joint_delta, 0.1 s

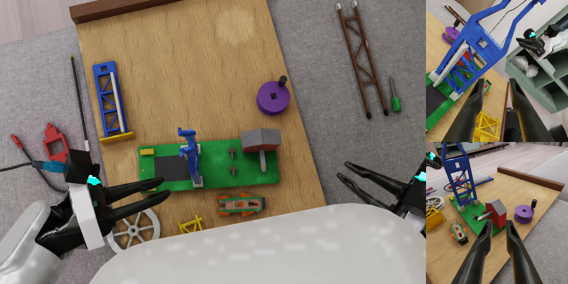R joints -15 -80 68 -21 52 -6 -36, 207 -184 152, 71 66 -25, 68 -74 0, 14. L joints -29 51 -51 0 -90 -41 24, 237 77 156, 13 -98 -18, -70 -22 68, 26. Camera 163 17 781, 19 -4 -98, -20 -98 0

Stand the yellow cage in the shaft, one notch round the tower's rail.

R500500500500500500500499 L453528438496594467411501
